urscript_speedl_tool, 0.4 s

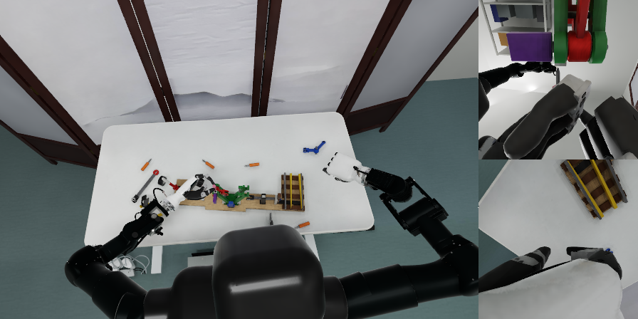R 332 925 421, 2 100 7, -76 -3 65, 18, tips -18 142 184, -14 178 189, -25 143 149, -46 148 144, -68 151 138. L -94 958 396, 96 -27 -6, 7 0 100, 10, tips 45 124 189, 46 177 195, 49 130 149, 69 135 140, 89 138 130. Camera 1143, 0 88 47, 100 0 0

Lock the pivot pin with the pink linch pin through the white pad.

speedl(in_tool([0.000, 0.000, 0.000, 0.00, 0.00, 0.00]), a=5) # right
rq_move(189) # right
set_thumb([0.000, 0.000, 0.000]) # right
set_index([0.000, 0.000, 0.000]) # right
set_middle([0.000, 0.000, 0.000]) # right
set_ring([0.000, 0.000, 0.000]) # right
set_little([0.000, 0.000, 0.000]) # right
speedl(in_tool([0.011, 0.001, -0.005, 0.00, 0.00, 0.00]), a=5) # left
rq_move(255) # left
set_thumb([0.000, 0.000, 0.000]) # left
set_index([0.000, 0.000, 0.000]) # left
set_middle([0.000, 0.000, 0.000]) # left
set_ring([0.000, 0.000, 0.000]) # left
set_little([0.000, 0.000, 0.000]) # left
